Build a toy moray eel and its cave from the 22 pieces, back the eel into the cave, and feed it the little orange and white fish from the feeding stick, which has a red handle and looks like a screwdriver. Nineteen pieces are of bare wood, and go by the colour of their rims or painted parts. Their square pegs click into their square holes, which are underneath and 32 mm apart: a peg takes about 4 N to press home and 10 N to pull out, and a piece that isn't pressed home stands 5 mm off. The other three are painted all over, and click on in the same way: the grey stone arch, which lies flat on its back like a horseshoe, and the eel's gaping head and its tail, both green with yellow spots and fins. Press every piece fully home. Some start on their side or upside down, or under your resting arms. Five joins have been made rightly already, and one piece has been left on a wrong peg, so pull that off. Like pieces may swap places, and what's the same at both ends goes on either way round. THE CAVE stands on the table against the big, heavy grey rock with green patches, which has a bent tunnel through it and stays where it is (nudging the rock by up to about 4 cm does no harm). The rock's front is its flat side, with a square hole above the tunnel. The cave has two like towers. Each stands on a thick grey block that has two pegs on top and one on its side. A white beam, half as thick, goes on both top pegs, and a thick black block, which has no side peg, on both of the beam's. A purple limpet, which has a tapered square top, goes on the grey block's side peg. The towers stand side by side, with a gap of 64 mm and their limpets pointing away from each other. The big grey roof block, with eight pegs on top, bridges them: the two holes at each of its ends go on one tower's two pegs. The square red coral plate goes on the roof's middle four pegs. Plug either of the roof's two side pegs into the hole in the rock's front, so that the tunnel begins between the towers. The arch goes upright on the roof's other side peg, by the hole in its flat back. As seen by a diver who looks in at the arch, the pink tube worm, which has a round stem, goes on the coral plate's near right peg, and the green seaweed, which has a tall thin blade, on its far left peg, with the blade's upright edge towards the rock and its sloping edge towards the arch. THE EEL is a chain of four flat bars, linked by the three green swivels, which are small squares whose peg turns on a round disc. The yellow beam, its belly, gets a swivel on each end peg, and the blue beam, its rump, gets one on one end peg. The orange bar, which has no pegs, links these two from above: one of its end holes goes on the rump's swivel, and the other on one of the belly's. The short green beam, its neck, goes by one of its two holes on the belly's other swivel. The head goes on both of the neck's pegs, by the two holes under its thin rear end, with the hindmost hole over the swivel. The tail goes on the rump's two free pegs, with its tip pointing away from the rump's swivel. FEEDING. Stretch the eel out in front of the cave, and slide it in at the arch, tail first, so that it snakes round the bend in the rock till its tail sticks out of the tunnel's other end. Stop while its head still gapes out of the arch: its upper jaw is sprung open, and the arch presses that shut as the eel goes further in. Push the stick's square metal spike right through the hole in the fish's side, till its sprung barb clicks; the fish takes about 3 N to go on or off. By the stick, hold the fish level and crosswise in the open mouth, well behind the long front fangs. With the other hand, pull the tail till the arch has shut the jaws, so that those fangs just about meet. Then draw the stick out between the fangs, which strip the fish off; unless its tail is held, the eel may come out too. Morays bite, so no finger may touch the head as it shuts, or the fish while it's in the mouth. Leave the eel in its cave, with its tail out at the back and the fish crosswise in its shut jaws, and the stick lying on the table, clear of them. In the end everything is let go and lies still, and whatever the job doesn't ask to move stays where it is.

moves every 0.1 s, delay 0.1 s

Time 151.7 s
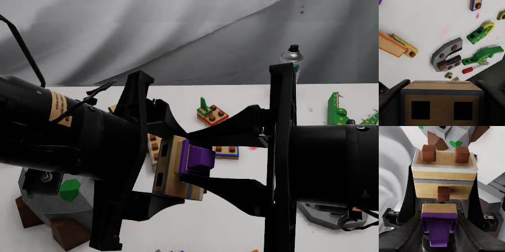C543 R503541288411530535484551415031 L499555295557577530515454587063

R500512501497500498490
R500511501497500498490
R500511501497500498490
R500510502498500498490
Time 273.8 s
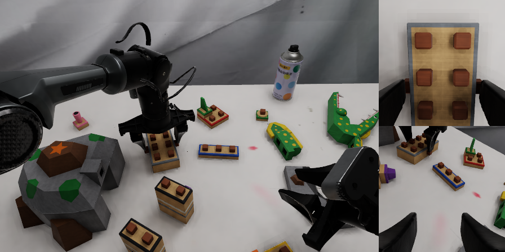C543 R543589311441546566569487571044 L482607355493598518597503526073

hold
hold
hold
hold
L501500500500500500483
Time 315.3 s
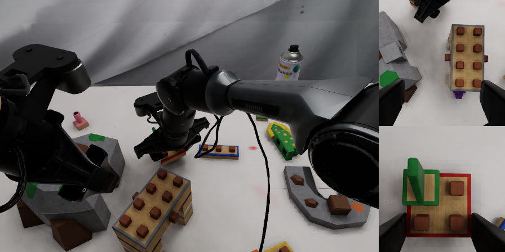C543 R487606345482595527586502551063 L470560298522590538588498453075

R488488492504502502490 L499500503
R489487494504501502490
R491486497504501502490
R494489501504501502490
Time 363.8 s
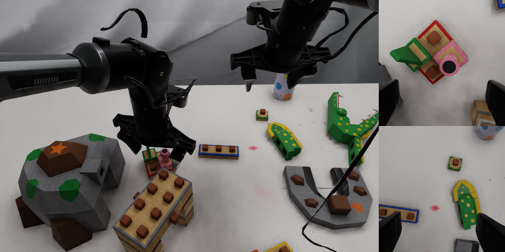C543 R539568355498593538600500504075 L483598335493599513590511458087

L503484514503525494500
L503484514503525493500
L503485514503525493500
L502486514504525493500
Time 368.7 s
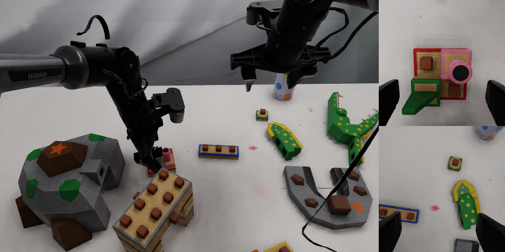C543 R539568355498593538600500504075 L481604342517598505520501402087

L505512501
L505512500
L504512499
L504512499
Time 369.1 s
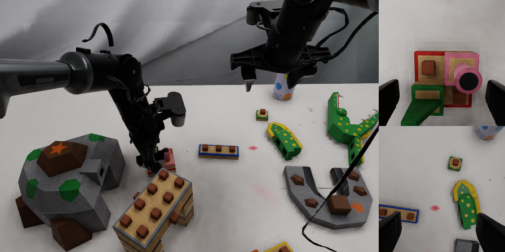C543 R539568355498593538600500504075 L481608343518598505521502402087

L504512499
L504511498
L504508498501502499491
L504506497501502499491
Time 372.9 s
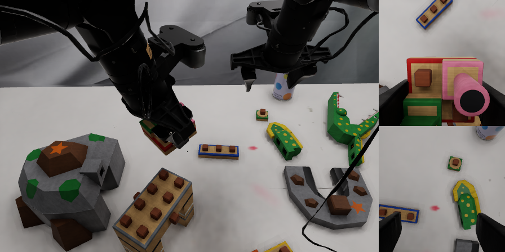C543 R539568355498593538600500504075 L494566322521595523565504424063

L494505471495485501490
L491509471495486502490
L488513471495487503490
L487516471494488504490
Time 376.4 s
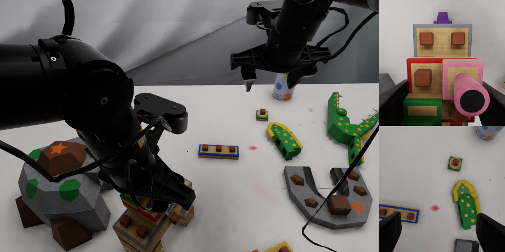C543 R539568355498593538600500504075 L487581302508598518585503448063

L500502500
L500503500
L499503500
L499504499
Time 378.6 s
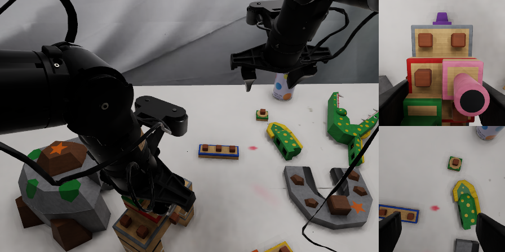C543 R539568355498593538600500504075 L487583302509598518585502448063

L484538484489500512490
L482542482487500513490
L484535484489499512490
L484532484490500511490
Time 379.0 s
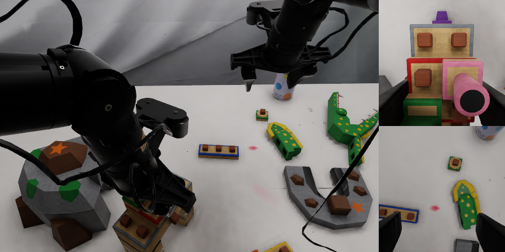C543 R539568355498593538600500504075 L487584302508598516585502448063

L485530485491500510490
L485530485491500510490
L492515492496500505490
L498500498500500500490
L499496500501500499490
L501496502502500499490
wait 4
L499490500
L499480500
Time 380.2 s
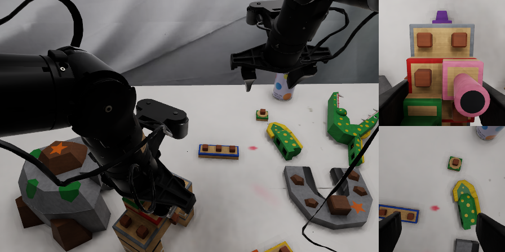C543 R539568355498593538600500504075 L487584302508598516585502448063

L493475508500493500490
L488469518500486500490
L485473529502479498490
L484480535503476497490
L482486535503476498490
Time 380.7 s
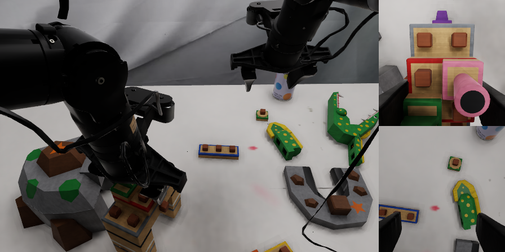C543 R539568355498593538600500504075 L482580306503599514592503461063

L482488531503478498490
L487487524503483498490
L490487521504486498490
L492488519504489498490
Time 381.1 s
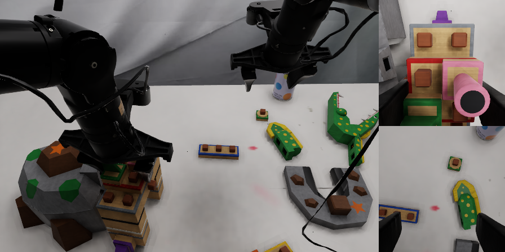C543 R539568355498593538600500504075 L476582314499599514598503483063

L493488518504490498490
L495488517504491498490
L497487516505493497490
L500485513505495497490
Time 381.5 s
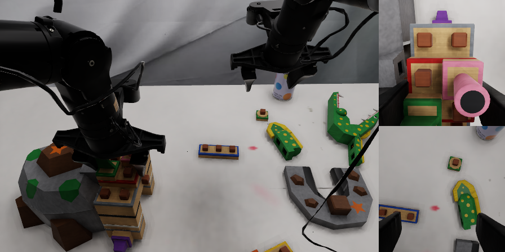C543 R539568355498593538600500504075 L472583317497599514600504494063

L502488511505497497490
L504491510505498498490
L504493509505499498490
L504495508504499498490
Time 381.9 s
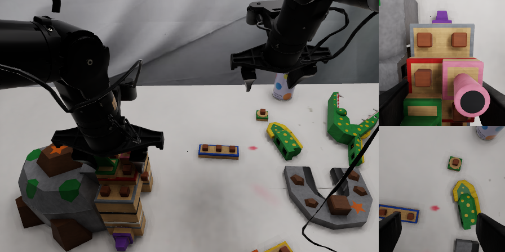C543 R539568355498593538600500504075 L472583318497599514600504496063

L504494508504500498490
L504494508504500498490
L504494508504500498490
L504494508504500498490
L504494508504500498490
L504494507504500498490
L503494506503500498490
L500494501
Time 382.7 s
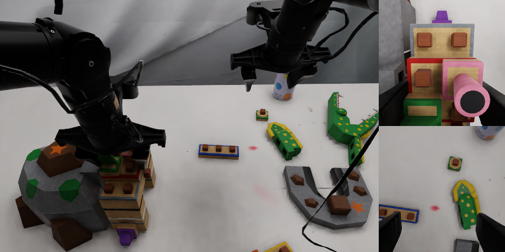C543 R539568355498593538600500504075 L473584320499598517600502496063

L499495499
L499495499
L499495499
L499495499
L500496500
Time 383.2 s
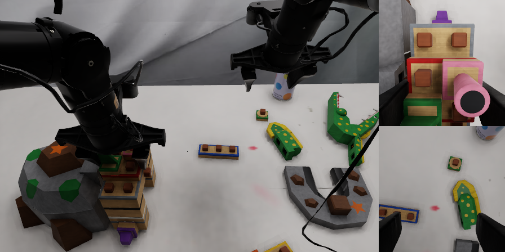C543 R539568355498593538600500504075 L472583320498598517600502496063

L501497500
L501498500
hold
hold
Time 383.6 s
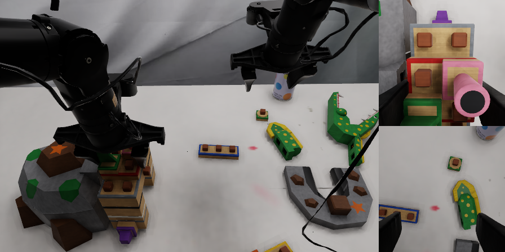C543 R539568355498593538600500504075 L472582320499598518600502496063

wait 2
L501501501
L501503502501499500490
L501503502
L500503501
L500503501
L501503501
L501503501
L500503501
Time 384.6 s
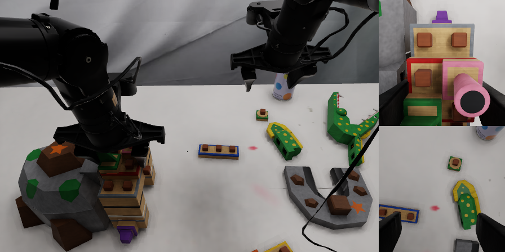C543 R539568355498593538600500504075 L472582320499598518600502497063

L500503501
L500502500
L500502499
L499502499
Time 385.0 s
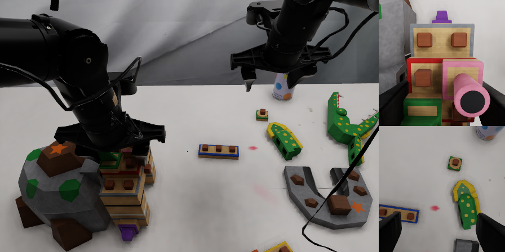C543 R539568355498593538600500504075 L472582321499598519600501497063

L499502499
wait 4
L501501500
L502503499499501500490
L502502499
L502502499
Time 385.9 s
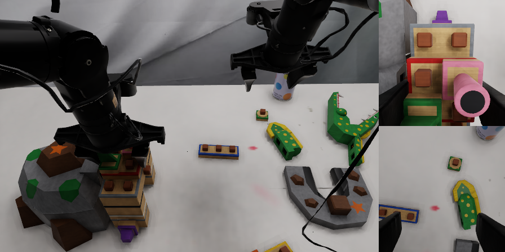C543 R539568355498593538600500504075 L472583321499598519600502498063

L502503499
L502504499
L502504499
L502503499
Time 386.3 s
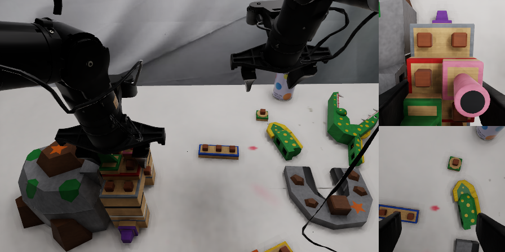C543 R539568355498593538600500504075 L472584321499598519600502497063

L501502499
L501501498
L502501498
L501501499
L501501499
L501501499
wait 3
L499501499
L496501499
L496501499
L496501499
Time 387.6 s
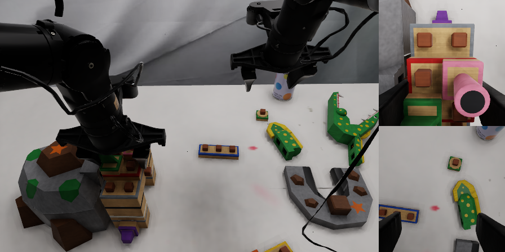C543 R539568355498593538600500504075 L472584321499598519600502497063

L496501499
L495501498
L495501498
L494501499
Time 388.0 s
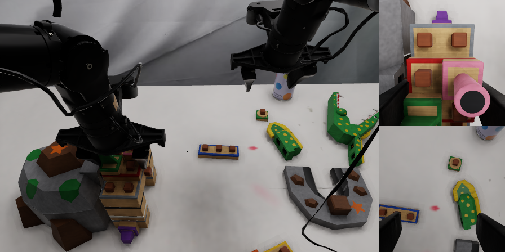C543 R539568355498593538600500504075 L472584321499598519600501496063

L494501499
L493501499
L492501499
L492501499
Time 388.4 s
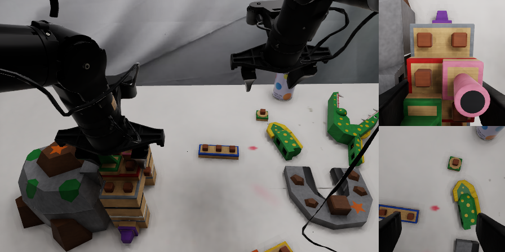C543 R539568355498593538600500504075 L472584321500598519600501496063

L491501499
L491501499
L484503498498499504490
L477505498497499506490
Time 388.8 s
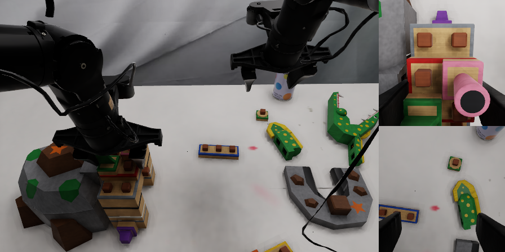C543 R539568355498593538600500504075 L471584321500598519600500496063

L467508497496498510490
L461509497495498512490
L463509497495498512490
L465509497495498511490
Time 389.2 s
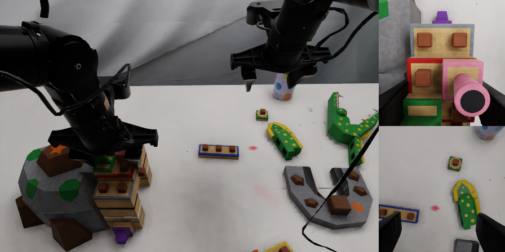C543 R539568355498593538600500504075 L470584321500598519600501497063

L466509497495498511490
L467509497495498511490
L469508497495498511490
L476507497497499508490
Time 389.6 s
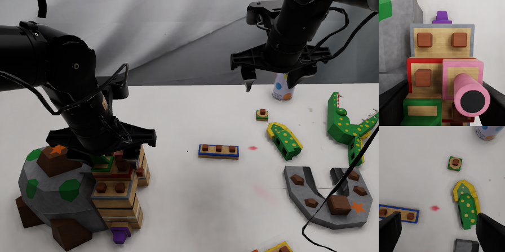C543 R539568355498593538600500504075 L469584321499598519600501497063

L482505498497499506490
L488504498498499504490
L492503498499500503490
L494502498
L495502498499500502490
L498501499499500501490
L501501499500501500490
L503500499500501499490
L505499499
L504500499
L503500499
L504500499
L504500499
L503500499
L504500499
L503500499
L503500499
L503500499
L503500499
L502500500
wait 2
L501500500500500499514
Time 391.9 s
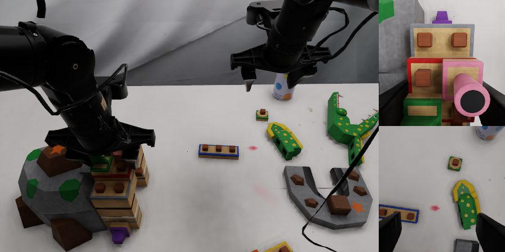C543 R539568355498593538600500504075 L468584321499598519600502497063

L501499500501500499513
L501500500500500500509
hold
hold
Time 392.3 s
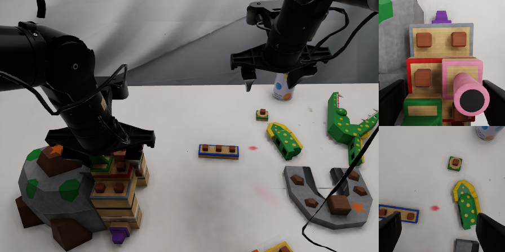C543 R539568355498593538600500504075 L468584321499598519600502495074

hold
hold
hold
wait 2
R493498494500497503476 L500492499501500499500
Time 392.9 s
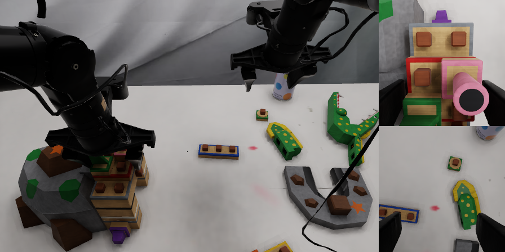C543 R539568355498593538600500504075 L468584320499598519600502496074

R486496488501494505476 L499484497
R476496478501490509489 L499474496503500498500
R470498471502488513500 L500465495504500497500
R472499474502489511500 L500470496504500497500
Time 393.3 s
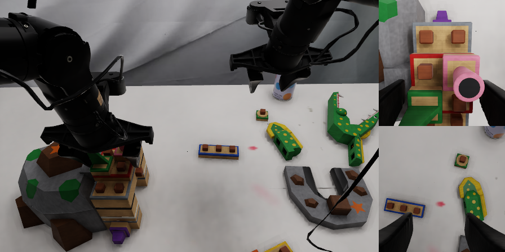C543 R536567351491592538599506509052 L468580320500598519600501496074

R471500473504489512500 L500471495504500498500
R471500470505489514500 L500471495504500498500
R474500473504491513500 L500474496504501498500
R474500470505492514500 L499478497503501498500
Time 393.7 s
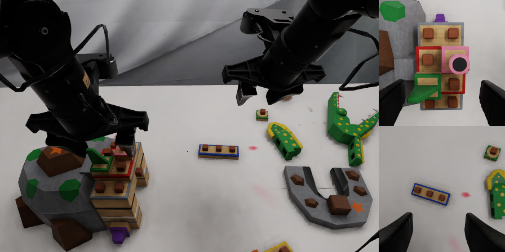C543 R528567340472588538595521522052 L468571318502597523600499496074

R474500467507492515500 L499482498503500498500
R479500472507494513500 L499486499
R483502470509497514500 L500490500
R487505467511500516500 L500492500
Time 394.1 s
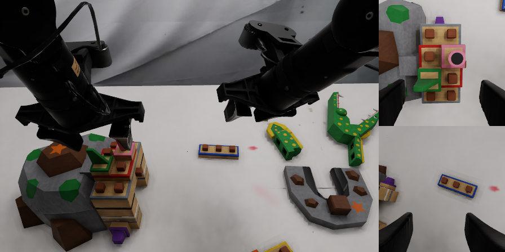C543 R522567331459581541590531529052 L468567317502597524600498496074

R500513467513505514500 L500494500
R512518472514509512500 L500494500
R513513483511509507500 L500494501
R520514489510510503500 L500494501
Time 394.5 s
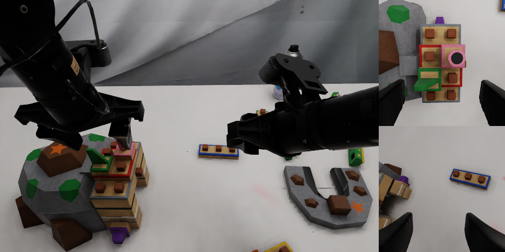C543 R523572319450569553586541529052 L468567317502597524600498496074

R525517491509511500500 L500495500
R530521490508513499500 L500497500
R533523490507513497500
R535523491507512496500
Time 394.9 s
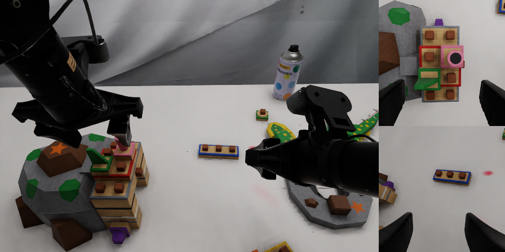C543 R531578316457563565589539521052 L468566317503597525600498496074

R536523491507512495500
R524515494505508497500
R524515494505508495500
R528517492505508493500
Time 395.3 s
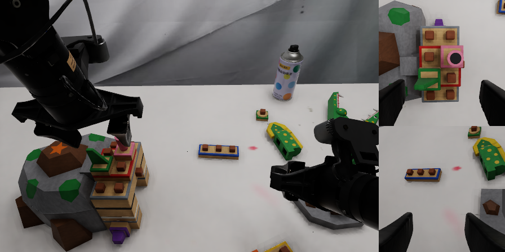C543 R542585313468561573593534512052 L468566317503597525600498496074

R535522490504510490500
R526517493502507493500
R527517493502506491500
R529520491501507489500
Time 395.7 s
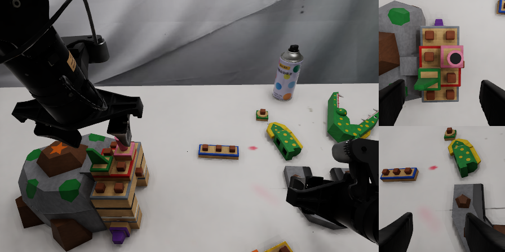C543 R550590311479559578596527505052 L468566317503597525600498496074

R531522490500507487500
R524517492500505490500
R521514493499504491500
R518513493499503492500
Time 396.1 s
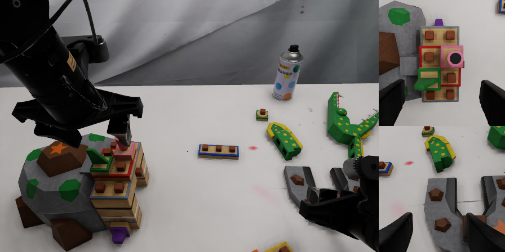C543 R559595309491560580599517499052 L468566317503597525600498496074

R518513493498503491500
R515511494498503493500
R513510494498502494500
R512510494499501494500
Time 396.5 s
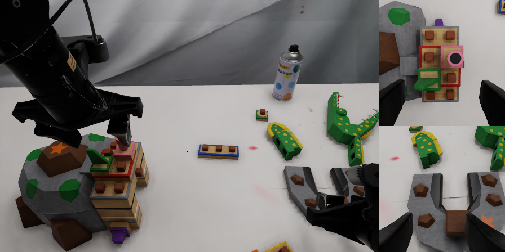C543 R563597308497561580599510496052 L468566317503597525600498496074

R512510494499501494500
R511509495499501494500
R510508495499502495500
R509507495498502495500
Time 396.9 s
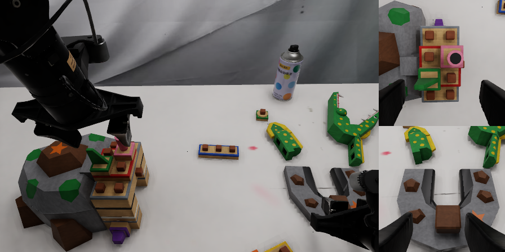C543 R566599307501561579600505495052 L468566317503597525600498496074

R508506495498501496500
R506505496499501497500
R504505496
R503505496
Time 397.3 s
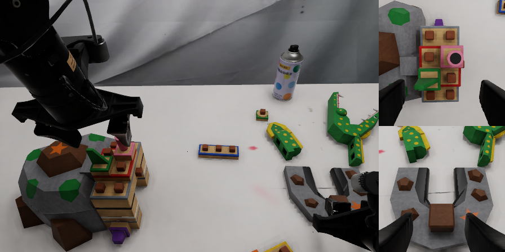C543 R567600307504561579600503493052 L468566317503597525600498496074

R503504496
R503504496
R502503497
R501502498
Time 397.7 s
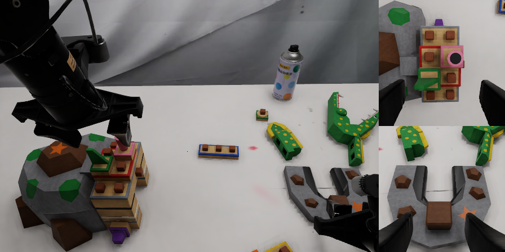C543 R568600306505561579600502493052 L468566317503597525600498496074

hold
hold
hold
R501505506
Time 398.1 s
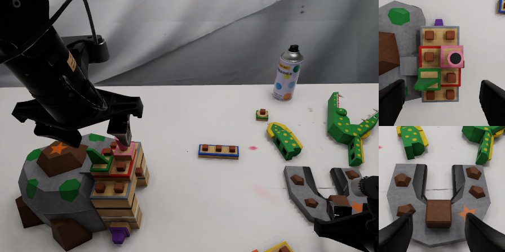C543 R568601306505561579600501493052 L468566317503597525600498496074

R501508511
R500506512
R498504514
R497502515
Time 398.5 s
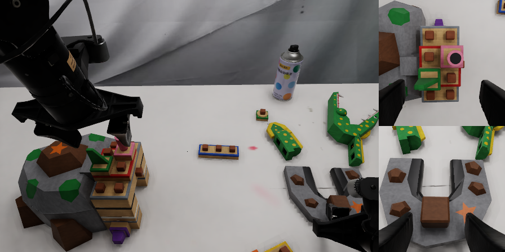C543 R569604307505563577600500493052 L468566317503597525600498496074

R497502515
R498501514
R498501513
R498501513
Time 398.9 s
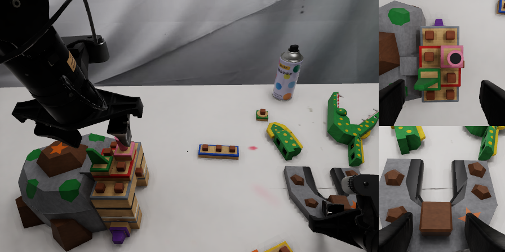C543 R568606310505563577600500493052 L468566317503597525600498496074

R498501513
R499499511502499502490
R499497509502499502490
R498497507502500501495
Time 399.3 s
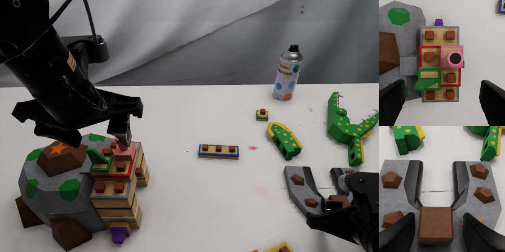C543 R569607312505563578600501493045 L468566317503597525600498496074

R498497506
R499497506
R498496506
R499497504501500500492
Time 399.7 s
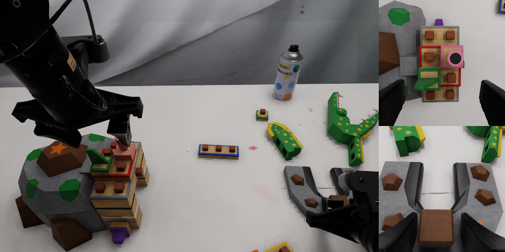C543 R568607313504562578600502493042 L468566317503597525600498496074

R499498502501500500492
hold
hold
hold
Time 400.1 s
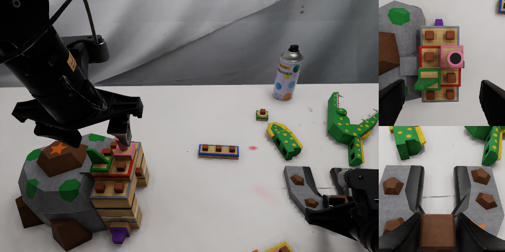C543 R568607313504562578600502493035 L468566317503597525600498496074

hold
R500500500500499500481
R500500500500500500481
R500500500500500500487
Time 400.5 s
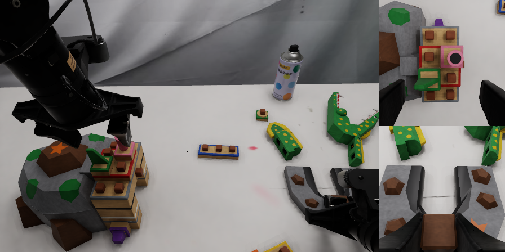C543 R568607313504562578600502493030 L468566317503597525600498496074

R500500500500499500487
R500500500500500500487
hold
hold
hold
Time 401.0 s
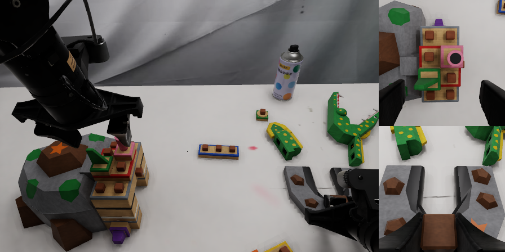C543 R568607313504562579600502493030 L468566317503597525600498496074

hold
R500491500
R500482500
R492470502500499505490
R483463504500498511490
R473466506499498517490
